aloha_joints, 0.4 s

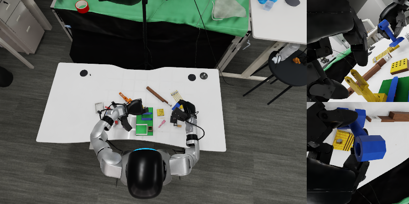R joints -12 -29 4 23 -21 0 2, 342 -184 62, 22 58 -79, 98 -10 19, 16, tips 5 75 131, 3 99 127, -42 45 65. L joints -48 38 -57 28 76 -31 41, 336 45 101, 55 -17 -82, 14 98 -12, 44, tips 12 -58 128, 11 -110 133, -36 -43 60. Camera -3 -33 1091, 36 0 -93, -2 -100 0
[-0.837, 0.666, -0.998, 0.493, 1.332, -0.534, 0.712, 0.45, 0.012, -0.058, 0.128, 0.011, -0.110, 0.133, -0.036, -0.043, 0.060, -0.206, -0.512, 0.077, 0.393, -0.364, -0.002, 0.042, 0.16, 0.005, 0.075, 0.131, 0.003, 0.099, 0.127, -0.042, 0.045, 0.065]

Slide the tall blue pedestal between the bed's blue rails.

[-0.784, 0.800, -0.926, 0.258, 1.184, -0.576, 0.521, 0.52, 0.012, -0.058, 0.128, 0.011, -0.110, 0.133, -0.036, -0.043, 0.060, -0.205, -0.513, 0.077, 0.390, -0.364, -0.001, 0.042, 0.00, 0.005, 0.075, 0.131, 0.003, 0.099, 0.127, -0.042, 0.045, 0.065]
